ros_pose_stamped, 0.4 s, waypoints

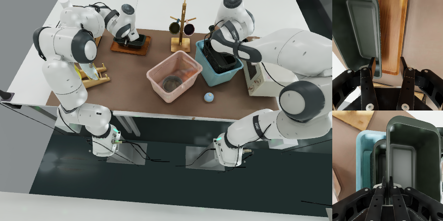R 522 -262 279, 42 -10 -90, 41 -87 28, 8. L 654 349 110, 30 28 -91, -95 11 -28, 48. Camera -272 -10 951, 41 3 -91, 8 -100 1
right_pose: {position: {x: 0.5219, y: -0.2620, z: 0.2792}, orientation: {x: 0.947, y: 0.236, z: 0.194, w: 0.102}}
right_gripper: {position: 0.0082}
left_pose: {position: {x: 0.6537, y: 0.3489, z: 0.1103}, orientation: {x: -0.665, y: 0.717, z: 0.000, w: 0.208}}
left_gripper: {position: 0.0477}

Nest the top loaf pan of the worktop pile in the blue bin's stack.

right_pose: {position: {x: 0.5104, y: -0.2630, z: 0.2859}, orientation: {x: 0.944, y: 0.240, z: 0.199, w: 0.103}}
right_gripper: {position: 0.0000}
left_pose: {position: {x: 0.6766, y: 0.3497, z: 0.0974}, orientation: {x: -0.656, y: 0.722, z: 0.003, w: 0.221}}
